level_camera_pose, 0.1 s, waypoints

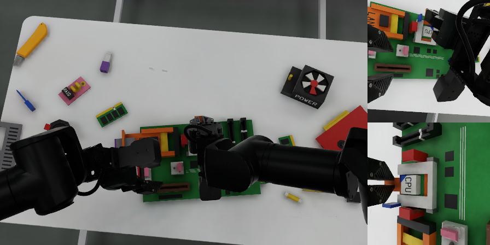R 45 1102 355, -3 83 55, -100 1 -7, 6. L -67 1018 203, 49 87 8, 15 0 -99, 36. Camera 1158, 0 95 31, 100 0 0
R511775339497583555400501493006 L483755301549587508515500401036

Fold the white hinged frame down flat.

R511778339497585553400501493005 L483755301549587508515500401037
